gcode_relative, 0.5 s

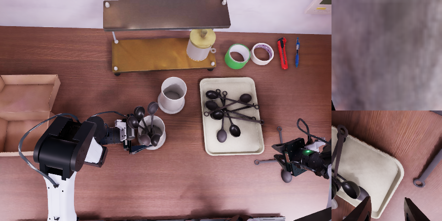R 245 -408 94, 32 28 -91, -87 -30 -40, 34. L 313 16 51, 8 -100 -5, -100 -8 0, 84. Camera 150 2 864, 29 -5 -96, -1 -100 5

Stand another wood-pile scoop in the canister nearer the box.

T1 G91 G1 X-11.3 Y-45.1 Z-7.5 A3.2 B12.8 C-6.1 S33.5
T2 G91 G1 X0.0 Y0.0 Z0.0 A0.0 B0.0 C0.0 S70.1
